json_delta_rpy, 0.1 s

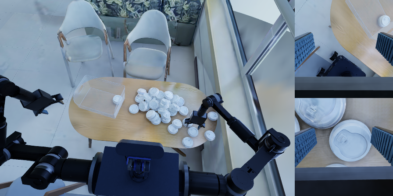R 452 -344 36, 0 0 -100, -14 -99 0, 77. L 308 497 426, 31 -1 -95, 61 -76 21, 84. Camera -133 -24 1296, 54 3 -84, 9 -100 3

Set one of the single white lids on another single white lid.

{"right": {"position": {"x": 17.8, "y": 10.9, "z": 1.9}, "rotation": {"roll": 0.1, "pitch": -0.1, "yaw": -3.4}, "grip": 1.00}}
